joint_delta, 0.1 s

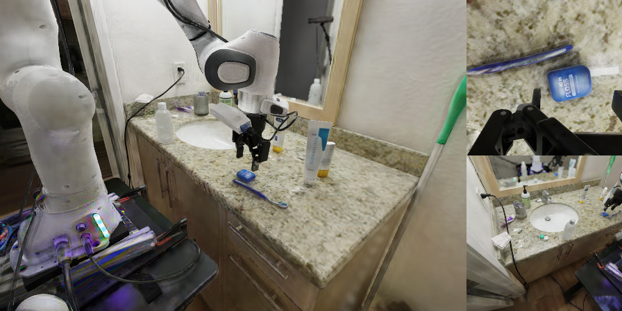R joints 4 -1 -31 -147 8 144 -21, 394 -186 55, 0 10 -100, 25 96 9, 76. Camera -77 -568 386, 65 61 -45, 68 -73 1

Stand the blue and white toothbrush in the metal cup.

R480519481555544410579490
